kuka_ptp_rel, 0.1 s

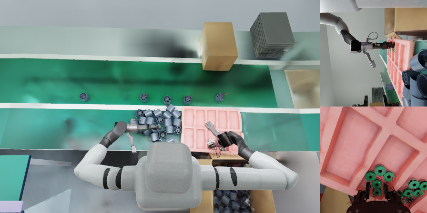R joints -19 80 -25 -122 88 54 -28, 193 -332 36, 0 0 -100, 41 -91 0, 31. L joints -9 46 42 -88 81 -55 41, 291 43 173, 1 -100 0, -1 0 -100, 35. Camera 32 29 1347, 32 0 -95, 0 -100 -1

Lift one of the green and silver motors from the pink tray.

R: PTP_REL {A1 0.04, A2 -0.39, A3 -0.01, A4 0.20, A5 -0.37, A6 0.18, A7 0.06}
R: GRIP(29.8)
L: GRIP(34.5)
